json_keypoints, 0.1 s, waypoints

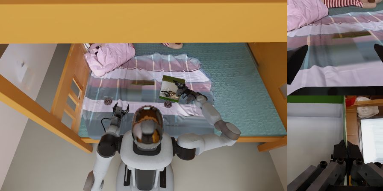R 636 -221 292, 72 69 -7, 12 -2 99, 2. L 423 220 222, 96 -13 -25, -14 -99 0, 98. Camera -198 4 1446, 50 3 -86, 5 -100 0
{"right": {"points": [549.2, -303.5, 300.3, 634.9, -221.0, 280.8, 637.5, -221.5, 303.0]}, "left": {"points": [308.1, 236.1, 251.4, 415.0, 161.4, 221.7, 431.5, 278.6, 222.2]}}

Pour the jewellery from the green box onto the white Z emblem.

{"right": {"points": [526.7, -297.4, 288.3, 612.8, -214.4, 274.1, 614.0, -214.6, 294.1]}}
